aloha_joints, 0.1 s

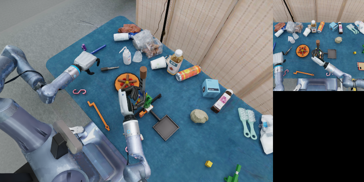R joints 35 -91 30 -105 -102 36 -122, 414 -11 258, 97 -3 -24, 3 100 0, 13, tips -6 97 110, -21 114 140, -24 79 88, -41 80 80, -57 82 66. L joints -23 -91 -24 -123 35 101 75, 368 319 120, 28 -10 -96, 92 31 23, 40, tips 2 94 126, 19 127 150, 19 78 80, 37 82 73, 54 83 64. Camera 181 -221 850, 32 34 -89, 73 -68 0
[-0.407, -1.591, -0.416, -2.146, 0.610, 1.758, 1.309, 0.42, 0.002, 0.094, 0.126, 0.019, 0.127, 0.150, 0.019, 0.078, 0.080, 0.037, 0.082, 0.073, 0.054, 0.083, 0.064, 0.607, -1.596, 0.520, -1.831, -1.775, 0.635, -2.135, 0.14, -0.006, 0.097, 0.110, -0.021, 0.114, 0.140, -0.024, 0.079, 0.088, -0.041, 0.080, 0.080, -0.057, 0.082, 0.066]

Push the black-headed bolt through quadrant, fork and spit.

[-0.416, -1.561, -0.576, -2.127, 0.424, 1.755, 1.313, 0.39, 0.002, 0.094, 0.126, 0.019, 0.127, 0.150, 0.019, 0.078, 0.080, 0.037, 0.082, 0.073, 0.054, 0.083, 0.064, 0.607, -1.596, 0.520, -1.831, -1.775, 0.636, -2.135, 0.00, -0.006, 0.097, 0.110, -0.021, 0.114, 0.141, -0.024, 0.079, 0.088, -0.041, 0.080, 0.079, -0.057, 0.083, 0.066]
